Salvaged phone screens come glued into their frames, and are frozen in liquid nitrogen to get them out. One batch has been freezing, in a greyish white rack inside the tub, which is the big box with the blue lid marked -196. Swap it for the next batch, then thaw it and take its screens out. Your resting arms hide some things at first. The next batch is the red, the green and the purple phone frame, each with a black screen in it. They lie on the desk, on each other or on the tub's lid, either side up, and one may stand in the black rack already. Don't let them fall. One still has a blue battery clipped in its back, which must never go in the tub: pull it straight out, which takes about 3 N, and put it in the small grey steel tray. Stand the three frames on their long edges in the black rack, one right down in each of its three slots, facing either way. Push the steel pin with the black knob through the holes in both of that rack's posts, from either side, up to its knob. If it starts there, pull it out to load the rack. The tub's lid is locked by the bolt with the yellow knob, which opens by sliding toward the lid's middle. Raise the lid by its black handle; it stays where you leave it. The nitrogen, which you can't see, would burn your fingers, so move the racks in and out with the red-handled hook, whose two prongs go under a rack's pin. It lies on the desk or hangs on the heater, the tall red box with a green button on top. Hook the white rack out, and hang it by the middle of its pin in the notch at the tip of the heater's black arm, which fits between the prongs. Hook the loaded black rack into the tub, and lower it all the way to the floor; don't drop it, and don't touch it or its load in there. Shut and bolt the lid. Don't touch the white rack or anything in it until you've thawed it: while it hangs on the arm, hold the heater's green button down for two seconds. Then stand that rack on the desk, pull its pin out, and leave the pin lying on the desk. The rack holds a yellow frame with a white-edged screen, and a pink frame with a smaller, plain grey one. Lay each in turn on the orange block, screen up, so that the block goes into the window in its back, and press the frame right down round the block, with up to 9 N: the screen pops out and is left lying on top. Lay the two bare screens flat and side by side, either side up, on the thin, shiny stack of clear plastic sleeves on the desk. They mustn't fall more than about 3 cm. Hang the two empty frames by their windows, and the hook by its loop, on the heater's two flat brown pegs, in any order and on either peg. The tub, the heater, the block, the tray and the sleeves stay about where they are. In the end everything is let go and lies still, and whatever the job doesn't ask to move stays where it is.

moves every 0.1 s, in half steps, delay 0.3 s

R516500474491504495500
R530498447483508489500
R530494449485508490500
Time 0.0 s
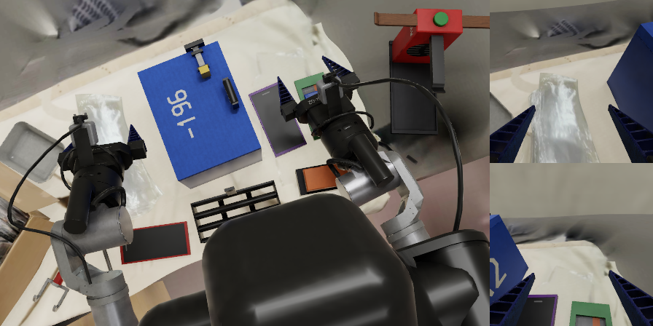C580 R528750344457525587590502544104e586713224 L427756311488560579599499516104e453719194

R529500451485508490491
R534510442479508488491e510482461
R529510451483506489495e519482473
R524514453485506488495
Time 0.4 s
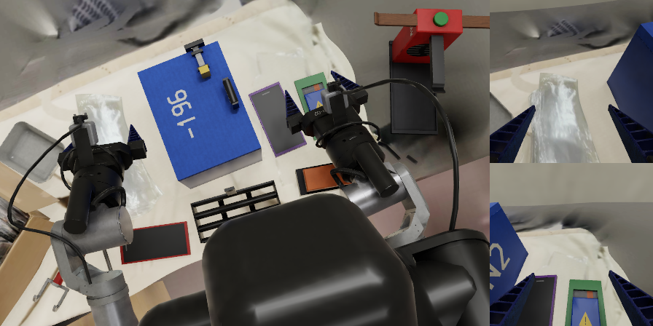C580 R534751335463537585592500540102e585711216 L427756311488560579599499516104e453719194

R525522450483508489495
R524522453484506492500e513486481
R513510475491502495500e527490502
R510512480493502495495
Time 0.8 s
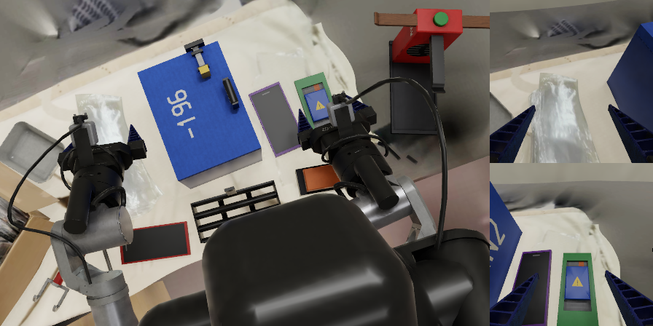C580 R540754325471551581594497535093e586709209 L427756311488560579599499516104e453719194

R510514478491504495495
R511516476491504495500e515494501
R508512484493502495500e523494506
R506510485495500496500
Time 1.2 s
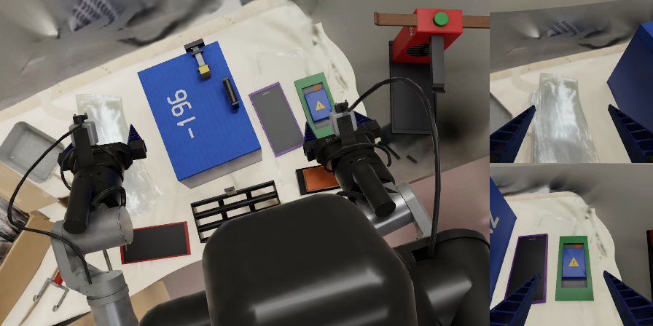C580 R543757319476558578594495532088e588707207 L427756311488560579599499516104e453719194

R503504491496502499500
R506508489494502498500
R506508489e517496506
R504508489497502497500e521494508
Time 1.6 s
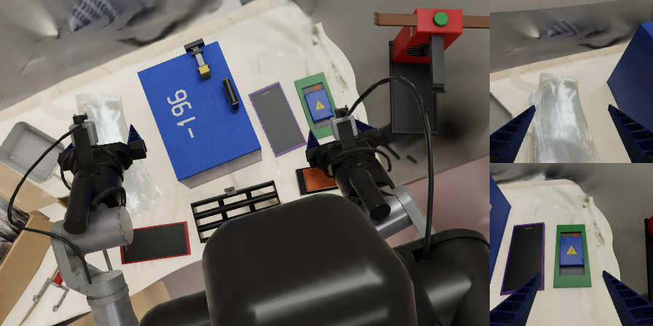C580 R545760316480563575595494531087e591706207 L427756311488560579599499516104e453719194

R503506492
hold
hold
hold
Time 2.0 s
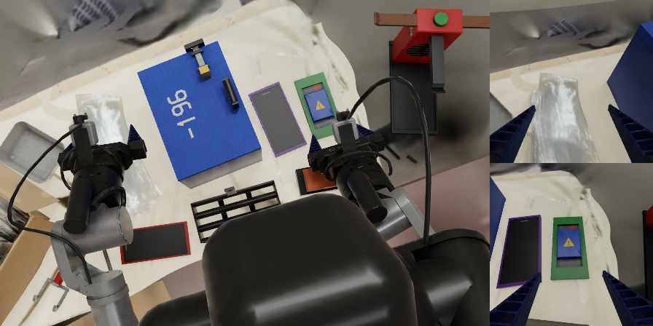C580 R547762313482565574595493529087e592705208 L427756311488560579599499516104e453719194

hold
R497518509
R496536516501498503500
R496540516
R500534513
R498522510
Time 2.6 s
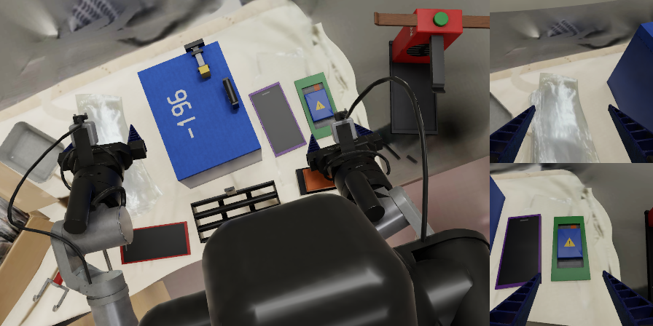C580 R546764314481565574595493530087e592706209 L427756311488560579599499516104e453719194

R500518506e508502514
R500516506e510500514
R499518504
R499512504
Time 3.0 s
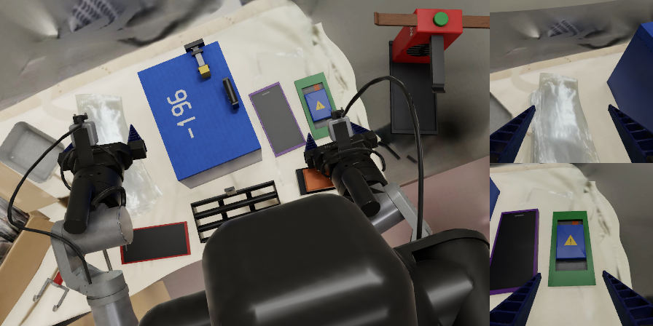C580 R546770317481565574595494530087e592707212 L427756311488560579599499516104e453719194

R499510502
R497512503
R497514503
R497508503e507500509
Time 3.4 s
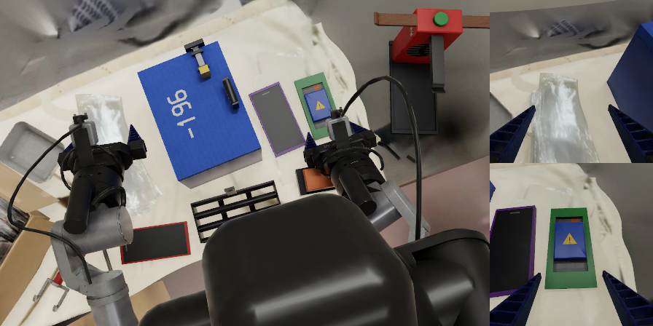C580 R546773318481565574595493530087e593708214 L427756311488560579599499516104e453719194

R500504500501500503460e510498508
R500502500502500501460
R501504498500500500460
R501504496498500499460
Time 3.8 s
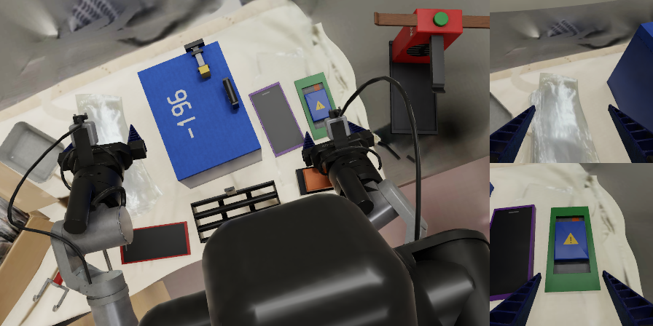C580 R545774318480564574595494530080e593708215 L427756311488560579599499516104e453719194

R503504497498500499460
R503504497498500499460
R503504497
R503504497
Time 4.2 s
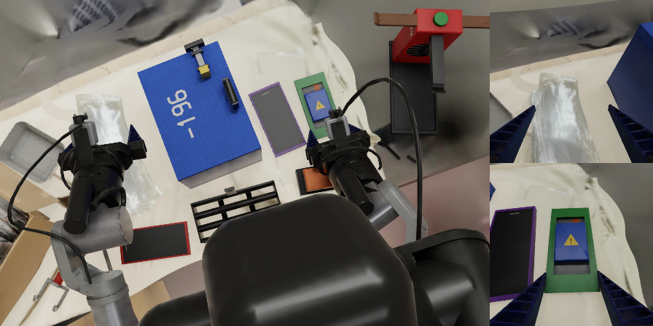C580 R545774319480564575595494530070e593708215 L427756311488560579599499516104e453719194

R503504497
R503504497
R501504496
R501504496
R503504499
R503504499
R501504496
R501504496
R501504496
R503504497
R503504497
R501474498 L510486502494498487500
R503444499 L520474503489496472500
R496448505 L514472509494498481500e454496519
R488452526508494501490 L509476505495496483493e445492511
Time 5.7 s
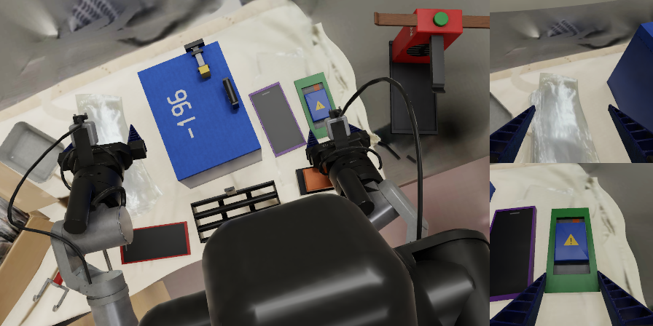C580 R545774318480565574595494530070e594708215 L428756311489561578599497517104e452719195

R485450541510488497490 L519476501491496478494
R482444549511486498490 L519472505492498480500
R481448553512486496490 L514474507494498481500e457490523
R480448559512484496490 L515476506492496480500e450486520
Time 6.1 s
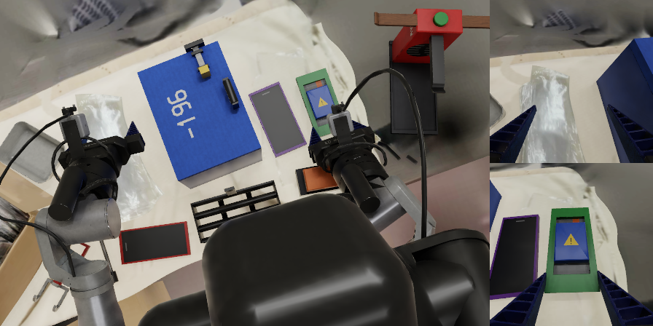C580 R545766320479564574594493533070e597707217 L431752311497568574596482521099e444718199

R476444566514482497490 L516476504492496482500
R486462544511488498490 L516484504496498488500
R481464540510488497490 L511480504497496486493
R472456547510484495490 L518476503493494478493e473490520
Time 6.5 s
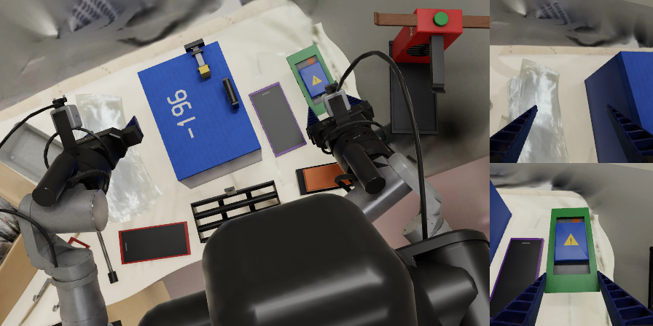C580 R542756330473560575590487542070e601707228 L434747312505572569592470525098e438716204

R467444556514482497490 L517472506493494478500e470488523
R462448546514480497490 L518476504492494480500
R454446543515480495490 L519472505493492478500
R453450536514482497490 L518472504494492481500
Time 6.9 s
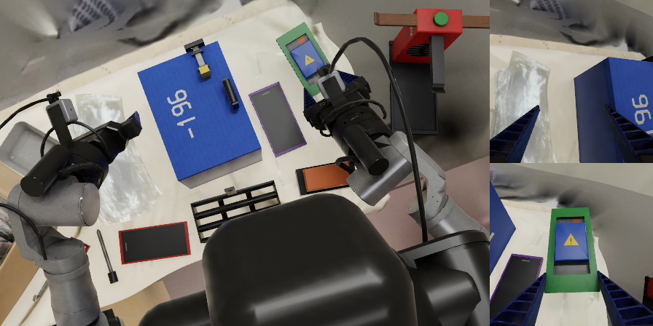C580 R538749338467557576584481550070e604705239 L437743312511574567586459530092e435715209

R447452523512482496490 L518474504494492481493e480490518
R438454513512480496490 L520474503492492480493e475486516
R429450512514480497490 L518474503494492483500
R457468507509488499490 L514482503498496489500
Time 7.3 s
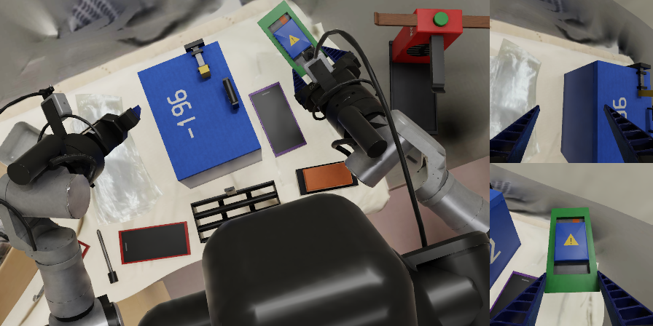C580 R530741346460552576576473559070e605704249 L440737313518575564577449538090e433714214

R457468506509488499490 L512482502496496488495
R443462504510484497490 L516478502494492483495e481488512
R430452506512482496490 L519472505496490482500e477486511
R453466506509488499490 L512484502497494490500
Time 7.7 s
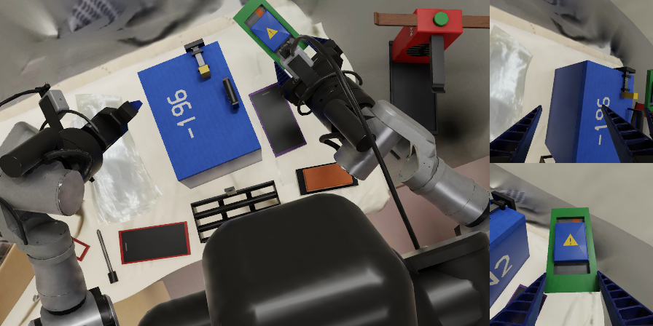C580 R520734347453549574568466565070e603703257 L443733313523575562569443544084e430712217

R454466504509488499490 L516482504497494490495
R441462504510484495490 L518476503495490485495
R428452505511480498490 L522468504494488481500e482488513
R454468504508488501490 L514478503496494488500e473484503
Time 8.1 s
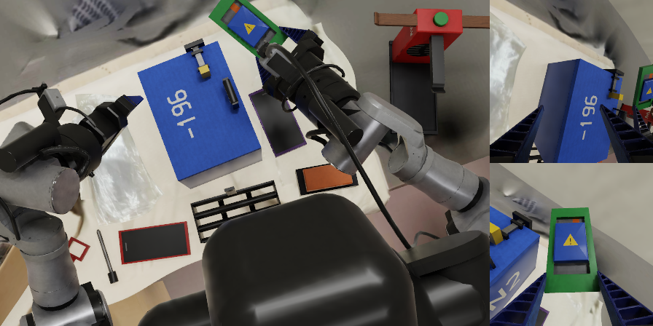C580 R510728348448546572560460569070e599703264 L446729314527575561560438550079e428710219

R452470497511486500490 L514480503497492490495
R437470487512480496490 L523472502494486483495
R435464486512480496490 L520470503495488485500e488488510
R441476474512480496490 L521466506495486485495e479484509
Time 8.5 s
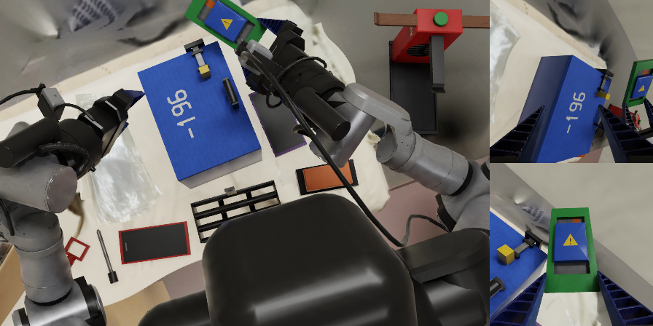C580 R500722349442543569552454572070e595702270 L449725314530574560549434557075e425708221

R441486459514478497490e480508503 L525466503494482483500
R450490462511482498490e484510498 L525470503497486486500
R457494456510482497490 L520470503496486488495e486486510
R456498447512480496490 L518468504494482487495e476480513
